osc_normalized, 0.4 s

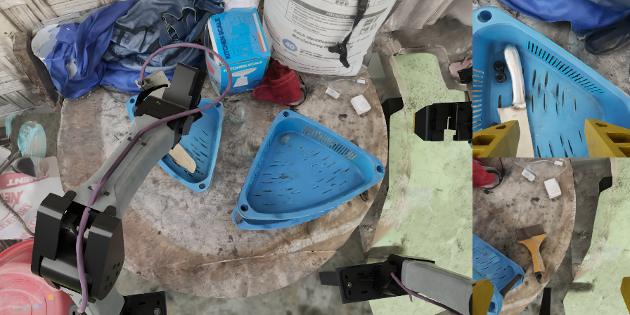R 277 -362 302, 46 -2 -89, -4 -100 0, 94. L 432 150 114, 52 10 -85, 44 -89 16, 48. Camera 65 92 832, 32 -10 -94, -12 -99 7

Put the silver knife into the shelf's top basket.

[0.000, 0.000, 0.000, 0.000, 0.000, 0.000, -1.00, 0.048, 0.056, -0.009, 0.064, 0.035, 0.120, -0.02]
